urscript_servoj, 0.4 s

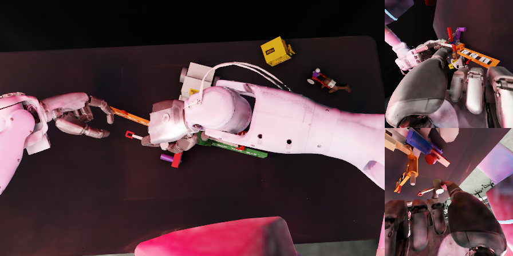R joints 93 -27 -13 92 -108 14 19, 367 75 164, -12 14 -98, -46 -89 -7, 16, tips -49 -76 197, -45 -100 197, -28 -75 101, -8 -76 93, 11 -84 84. L joints 74 -60 5 77 -67 36 13, 430 209 151, -48 -63 -61, 84 -15 -52, 27, tips -48 77 195, -46 114 194, -28 79 97, -7 80 91, 12 87 82. Camera 240 24 946, 20 -2 -98, -11 -99 0
servoj([1.6303, -0.4634, -0.2235, 1.6110, -1.8838, 0.2439, 0.3278]) # right
rq_move(211) # right
set_thumb([-0.049, -0.076, 0.197]) # right
set_index([-0.045, -0.100, 0.197]) # right
set_middle([-0.028, -0.075, 0.101]) # right
set_ring([-0.008, -0.076, 0.093]) # right
set_little([0.011, -0.084, 0.084]) # right
servoj([1.2872, -1.0390, 0.0953, 1.3502, -1.1680, 0.6236, 0.2347]) # left
rq_move(185) # left
set_thumb([-0.048, 0.077, 0.195]) # left
set_index([-0.046, 0.114, 0.194]) # left
set_middle([-0.028, 0.079, 0.097]) # left
set_ring([-0.007, 0.080, 0.091]) # left
set_little([0.012, 0.087, 0.082]) # left

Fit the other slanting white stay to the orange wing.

servoj([1.6642, -0.4175, -0.2120, 1.5205, -1.8775, 0.2573, 0.4170]) # right
rq_move(255) # right
servoj([1.3045, -1.0209, 0.0885, 1.3368, -1.2484, 0.6047, 0.2744]) # left
rq_move(186) # left
set_index([-0.047, 0.114, 0.194]) # left
set_middle([-0.028, 0.079, 0.096]) # left
